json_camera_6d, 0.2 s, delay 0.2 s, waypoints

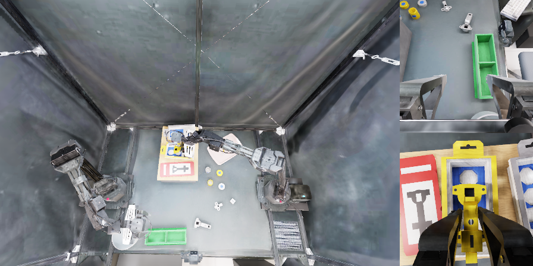R -104 89 1017, -56 34 76, 7 -89 45, 18. L -245 427 848, 58 36 73, -1 90 -43, 62. Camera 1135, 3 -44 -90
{"right": {"position": [-0.104, 0.089, 1.017], "rotation": [-0.826, -0.302, -0.476, 0.067, -0.891, 0.448], "gripper": 0.018}, "left": {"position": [-0.245, 0.427, 0.848], "rotation": [0.812, -0.246, -0.529, -0.010, 0.901, -0.434], "gripper": 0.062}}

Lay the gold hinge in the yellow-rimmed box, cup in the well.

{"right": {"position": [-0.102, 0.095, 1.028], "rotation": [-0.829, -0.298, -0.474, 0.066, -0.893, 0.446], "gripper": 0.000}, "left": {"position": [-0.246, 0.427, 0.849], "rotation": [0.814, -0.245, -0.527, -0.009, 0.901, -0.433], "gripper": 0.062}}
